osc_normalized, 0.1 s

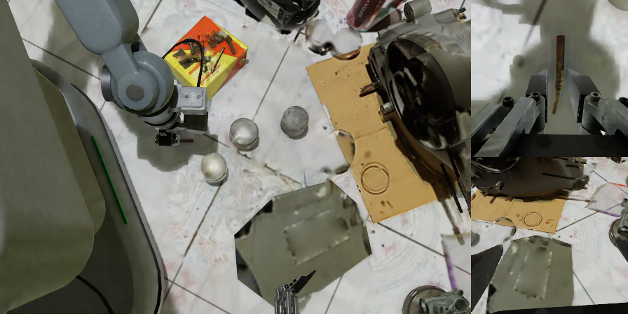R 299 -316 241, 78 23 -58, 26 -97 -4, 101. L 161 69 14, 2 -11 -99, -43 -90 9, 18. Camera 193 -166 1018, 6 15 -99, 92 -40 0

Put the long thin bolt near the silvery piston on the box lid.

[0.000, 0.000, 0.000, 0.000, 0.000, 0.000, -1.00, -0.004, 0.000, -0.007, 0.000, 0.000, 0.000, 0.70]
